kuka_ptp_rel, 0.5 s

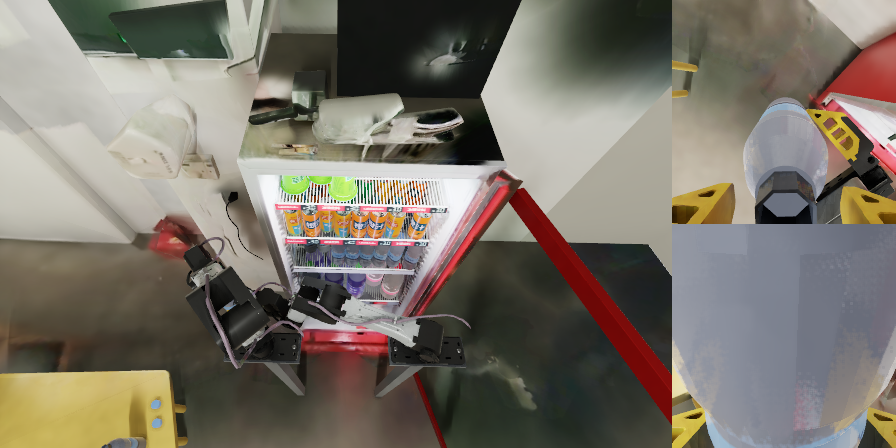R joints 72 176 101 62 -8 -2, 172 385 334, 16 96 -22, 99 -17 0, 54. L joints 42 75 25 -22 0 1, 172 387 471, 24 22 -95, 66 -75 -1, 45. Camera -196 24 1419, 55 1 -84, 2 -100 0

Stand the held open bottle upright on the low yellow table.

R: GRIP(13.2)
L: PTP_REL {A1 0.16, A2 0.00, A3 0.21, A4 -0.23, A5 0.36, A6 0.09}
L: GRIP(0.2)
